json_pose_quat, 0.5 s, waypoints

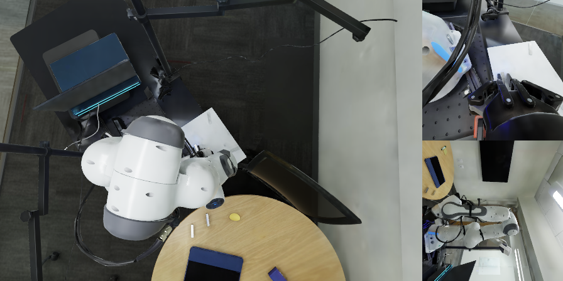R 55 173 27, -65 15 -74, 21 98 0, 21. Camera 162 189 1067, -10 6 -99, 57 82 -1
{"arm": {"position": [0.055, 0.173, 0.027], "rotation": [0.356, -0.100, -0.928, -0.040], "gripper": 0.021}}

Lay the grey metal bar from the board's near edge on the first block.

{"arm": {"position": [0.057, 0.174, 0.021], "rotation": [0.355, -0.097, -0.929, -0.039]}}
